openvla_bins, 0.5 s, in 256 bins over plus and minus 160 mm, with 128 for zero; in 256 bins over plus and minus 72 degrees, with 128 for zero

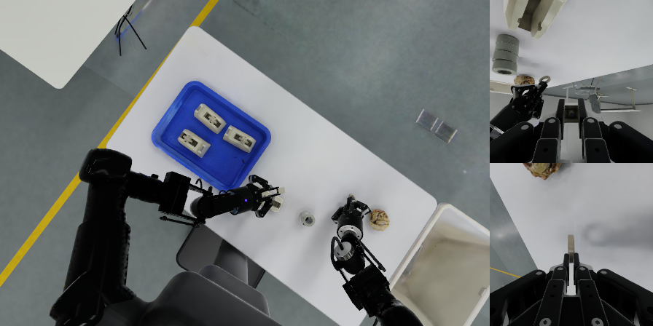R 376 135 939, 34 -48 81, -71 43 56, 8. L 97 92 852, 81 -13 57, -18 -98 4, 17. Camera 1003, 0 -3 -100

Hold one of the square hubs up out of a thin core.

137 132 130 124 137 118 0 128 128 128 128 128 128 32
